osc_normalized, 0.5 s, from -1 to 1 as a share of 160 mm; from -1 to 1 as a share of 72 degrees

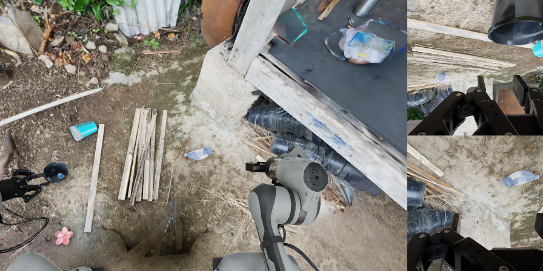R 344 -366 377, 45 1 -89, 1 100 2, 88. L 386 451 164, 47 -68 -57, 85 52 8, 39. Camera 5 11 1241, 47 -17 -87, -8 -98 15

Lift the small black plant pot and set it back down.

[0.000, 0.000, 0.000, 0.000, 0.000, 0.000, -1.00, 0.005, 0.014, -0.055, -0.008, -0.014, -0.023, 0.10]
